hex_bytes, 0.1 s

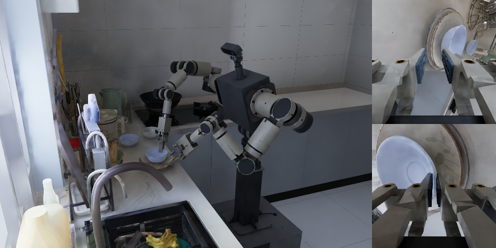R -138 761 1668, -14 94 -31, 38 34 86, 5. L -61 724 1510, -48 70 53, -53 -71 46, 24. Base. Camera 832, 0 34 94, 100 0 0

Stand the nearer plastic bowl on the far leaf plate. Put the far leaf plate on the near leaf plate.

7F67FF8068037F4806FFF800800800800800800AB5800800800
